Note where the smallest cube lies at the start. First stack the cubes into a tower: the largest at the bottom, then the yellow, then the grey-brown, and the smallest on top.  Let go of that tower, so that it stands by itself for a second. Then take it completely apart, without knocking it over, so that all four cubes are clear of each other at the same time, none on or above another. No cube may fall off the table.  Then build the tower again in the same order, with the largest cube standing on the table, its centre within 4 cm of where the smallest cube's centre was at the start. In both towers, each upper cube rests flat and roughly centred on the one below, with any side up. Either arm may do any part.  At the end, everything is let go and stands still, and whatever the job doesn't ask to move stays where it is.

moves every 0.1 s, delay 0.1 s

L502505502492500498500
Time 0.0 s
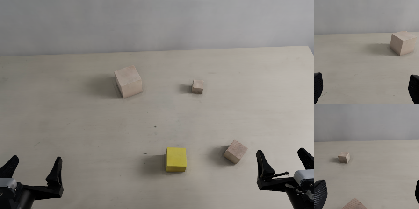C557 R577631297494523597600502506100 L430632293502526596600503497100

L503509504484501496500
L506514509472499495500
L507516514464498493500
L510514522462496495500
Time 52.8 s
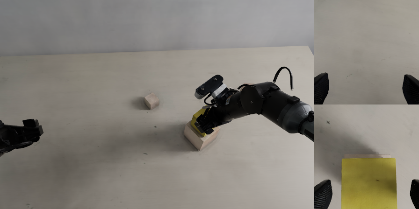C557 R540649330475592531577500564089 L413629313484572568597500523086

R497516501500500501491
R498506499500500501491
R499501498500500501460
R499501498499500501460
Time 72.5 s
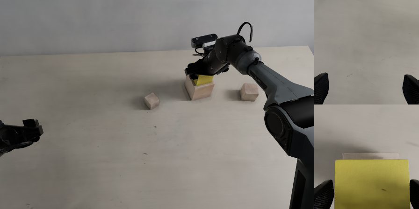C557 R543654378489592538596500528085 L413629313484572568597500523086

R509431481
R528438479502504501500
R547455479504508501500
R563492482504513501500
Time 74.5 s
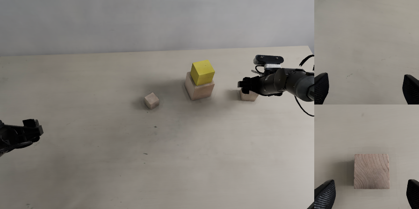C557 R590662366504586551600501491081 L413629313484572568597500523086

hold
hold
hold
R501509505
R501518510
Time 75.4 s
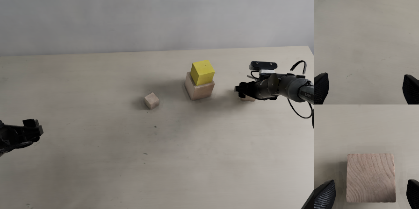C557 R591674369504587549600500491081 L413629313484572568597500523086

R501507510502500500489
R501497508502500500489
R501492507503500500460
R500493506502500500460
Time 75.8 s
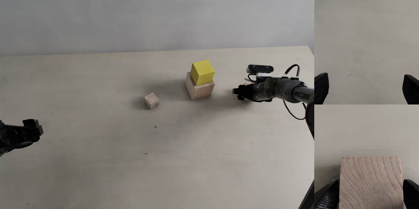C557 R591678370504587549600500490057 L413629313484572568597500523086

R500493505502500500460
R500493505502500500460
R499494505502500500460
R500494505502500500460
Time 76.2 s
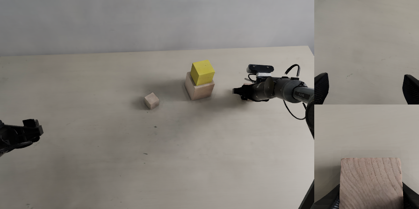C557 R591678371504587549600500490049 L413629313484572568597500523086

R499479504
R498464503
R486442501501497500490
R474426500501493500490
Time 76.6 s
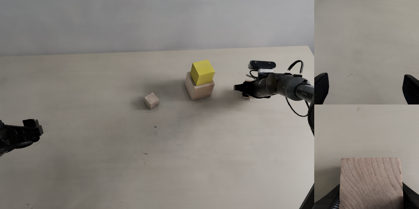C557 R591672372505587550600500490049 L413629313484572568597500523086

R456423500500488500490
R443428499499484500490
R433438497499482500490
R428444496498482500490
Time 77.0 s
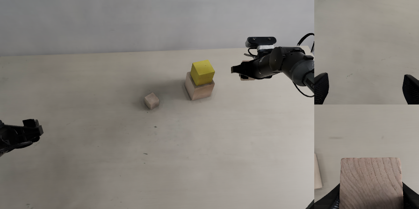C557 R576645374498586552600500505049 L413629313484572568597500523086

R422454496498483500490
R418462496499484501490
R434488496499488501490
R452513497498492500490
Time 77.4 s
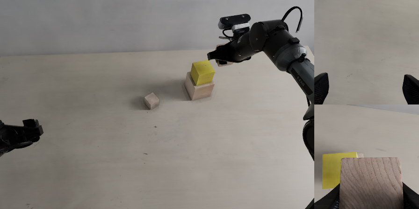C557 R550630375487585552597500525049 L413629313484572568597500523086

R474521498497496500490
R490516500
R498508500
R499505499
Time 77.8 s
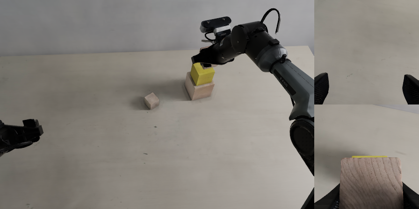C557 R544634374485586549596501528049 L413629313484572568597500523086

R499505499
R499506499
R500505499
R500504499
R500503499
hold
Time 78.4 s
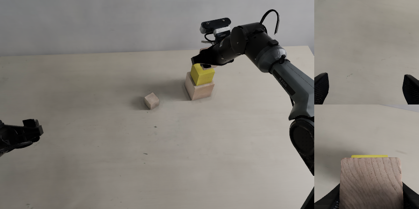C557 R544635374485586549596501528049 L413629313484572568597500523086

hold
hold
hold
R499504504
R498508508
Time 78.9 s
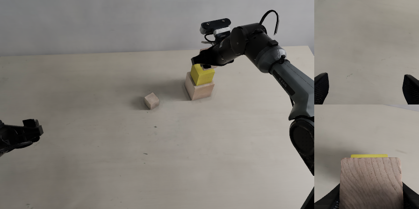C557 R544636374485586549596501528049 L413629313484572568597500523086

R497512511
R497512512
R498509509
R499507506
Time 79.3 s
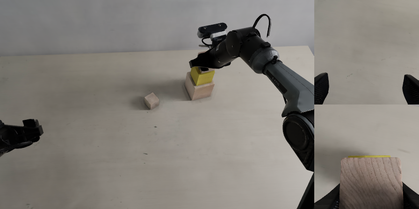C557 R544641376486587547596501528049 L413629313484572568597500523086

R499505504
R499507502
R500506501500500500528
R500503500500500499528
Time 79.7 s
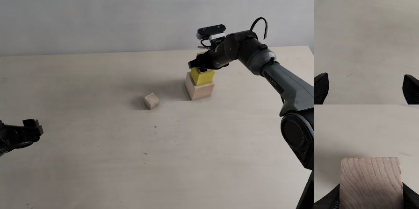C557 R543643378485586549596501528053 L413629313484572568597500523086

R500503499499500499522
R500503499499500500505
R500503499
R500502498
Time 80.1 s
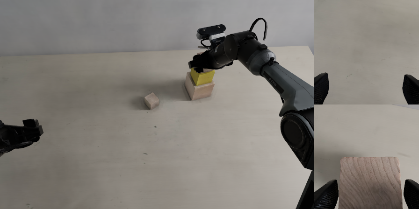C557 R544643378486586550596500527075 L413629313484572568597500523086

R499502499
R501488494
R503473489
R504448480
R503424474501499500500
R485427466503496501500
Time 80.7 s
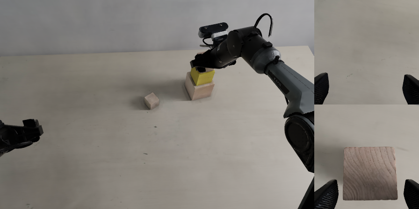C557 R545633373487587547596500527075 L413629313484572568597500523086

R466442458504493502500
R448481455504491502500
R441513455503490501500
R443538460503489501496
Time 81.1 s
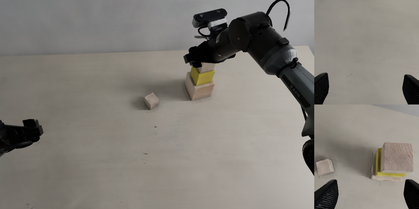C557 R530623359480585549593501536075 L413629313484572568597500523086

R446547466505488502500
R450552479507488503495
R453555491508489504500
R457559510507489504500
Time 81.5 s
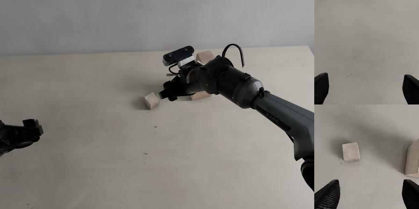C557 R513642350472583549587500549070 L413629313484572568597500523086

R460565522505490503500
R469554525504492502500
R475541525504494502500
R483516519504497503500
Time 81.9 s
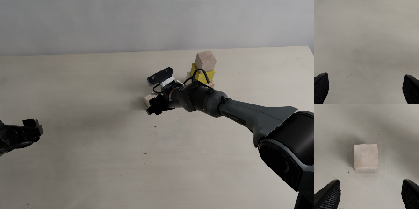C557 R504663354468582547583500556070 L413629313484572568597500523086

R489500512504499503500
R494492507503500502500
R496491505
R497492505
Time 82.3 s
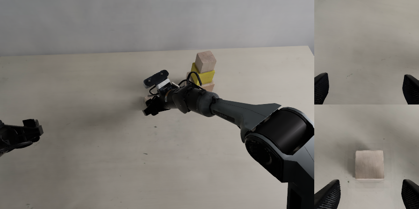C557 R502667357466581548582500558070 L413629313484572568597500523086

R497493505
R498494504
R499496502
R499498501
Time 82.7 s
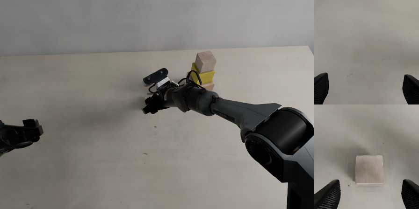C557 R501665358465580549582500558070 L413629313484572568597500523086

hold
hold
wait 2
R496507505
R492515510
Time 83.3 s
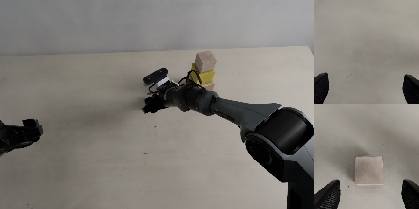C557 R501665358465579550582500558070 L413629313484572568597500523086

R489525514
R488533515500500500500
R492532511
R495528506
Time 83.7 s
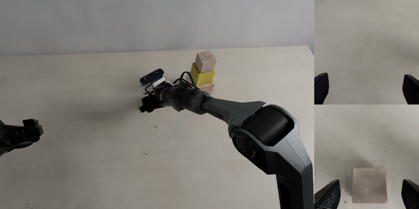C557 R498672363465579550582500558070 L413629313484572568597500523086

R497515502499500500490
R498505501500500500490
R499500500500500500460
R500501500499500500460
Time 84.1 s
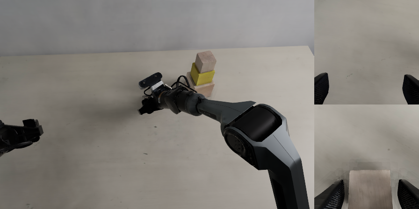C557 R497677364465579550582500558054 L413629313484572568597500523086

R500501499499500500460
R500501499500500500462
R500502498499500500462
R500502499499500500462
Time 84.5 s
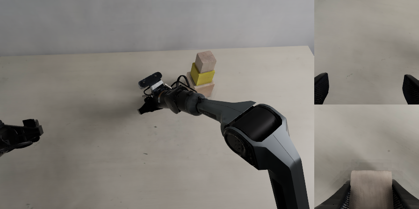C557 R496677364465579550582500558039 L413629313484572568597500523086

R501487499
R502472499
R506446500500501500490
R509423502501503501490
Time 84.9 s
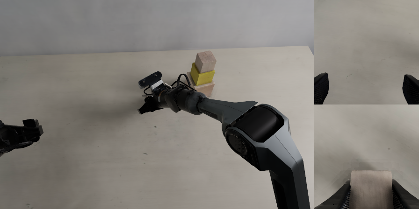C557 R497674363465580549582500558039 L413629313484572568597500523086

R521414504501506501490
R535417506501509501490
R551427508500513500490
R559434509500514499490
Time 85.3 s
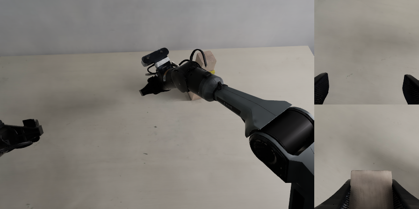C557 R503648365467579552585501553039 L413629313484572568597500523086

R566440511499514499490
R569443511500514499490
R574451511500514499490
R576459511500512499490
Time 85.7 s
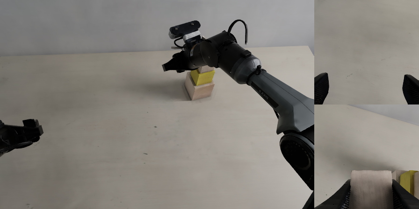C557 R523629370477579556593500538039 L413629313484572568597500523086

R561482508500509499490
R545502505500506500490
R523508502
R508506500
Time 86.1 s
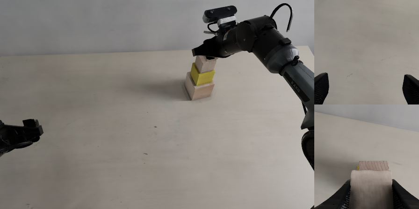C557 R543623373484580558596500527039 L413629313484572568597500523086

hold
hold
hold
R500499499
hold
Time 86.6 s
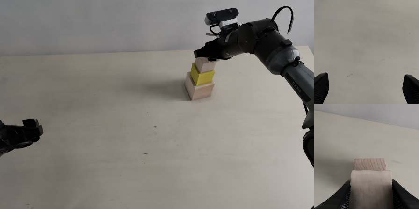C557 R544624373484580558596500527039 L413629313484572568597500523086

R500498499
R500498499
R500498499
hold
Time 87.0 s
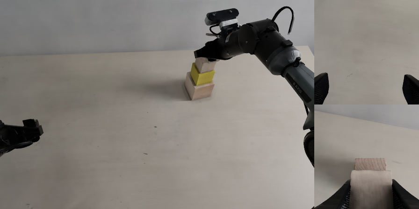C557 R544624373483579559596500527039 L413629313484572568597500523086

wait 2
R499502506
R497503511
R496505516
R495509519
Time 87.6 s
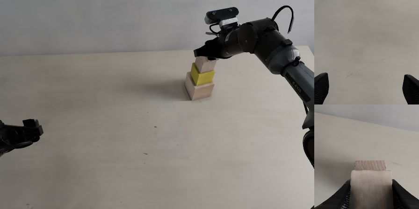C557 R544624375483579559596500527039 L413629313484572568597500523086

R496512516
R497513512
R498512507
R499511505
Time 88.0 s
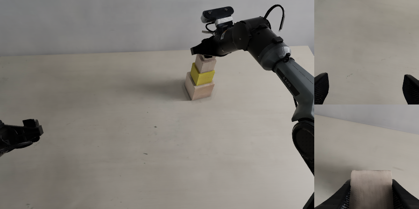C557 R543627379483579559596500527039 L413629313484572568597500523086

R499509504
R499510503
R500511502499500500528
R500510502499500499528
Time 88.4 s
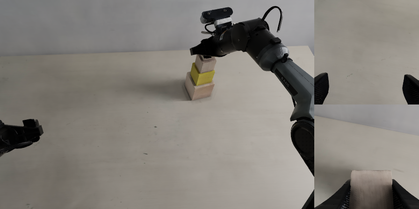C557 R542628380483578560596500527040 L413629313484572568597500523086

R500508501498500499524
R500508501498500499506
R501508501
R501509501
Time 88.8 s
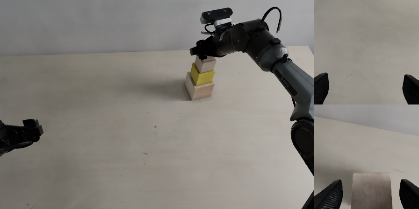C557 R542628380483578560596500527065 L413629313484572568597500523086

R500507501
R503495490
R506483480
R513472457
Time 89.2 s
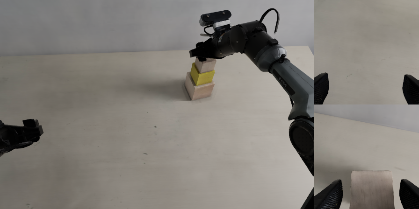C557 R542629379483579558596500527065 L413629313484572568597500523086

R518465439
R517472440
R515483448
R509493469
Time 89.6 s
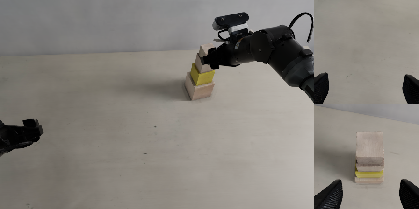C557 R548619360483579559596500527065 L413629313484572568597500523086

R504498485
R501498495
R501498497
R501497497
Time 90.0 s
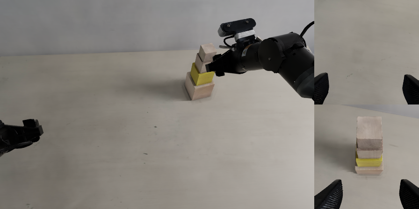C557 R549619357483580558596500527065 L413629313484572568597500523086

R501497497
R501497498
R500498500
hold
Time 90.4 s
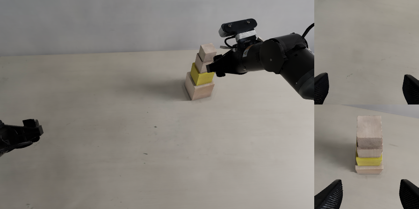C557 R549619356483579558596500527065 L413629313484572568597500523086

hold
hold
hold
hold
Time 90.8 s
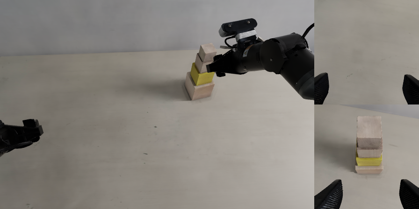C557 R549619356483579559596500527065 L413629313484572568597500523086

hold
hold
hold
hold
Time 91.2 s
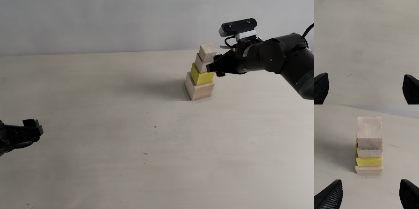C557 R549619356483579559596500527065 L413629313484572568597500523086

hold
hold
hold
hold
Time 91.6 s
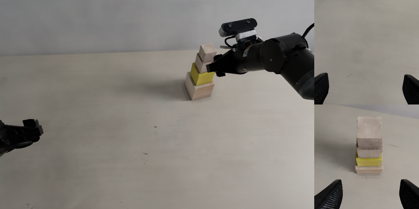C557 R549619356483579559596500527065 L413629313484572568597500523086

done
